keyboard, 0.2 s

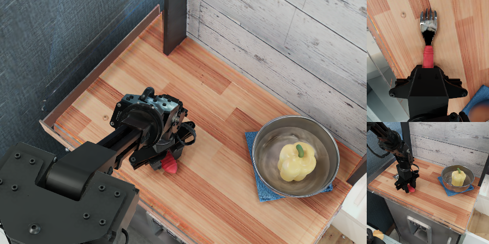R -29 758 261, 0 100 1, 84 0 54, 22. Camera 771, 0 92 38, 100 0 0

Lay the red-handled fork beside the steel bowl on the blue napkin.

> r11 w2 x22
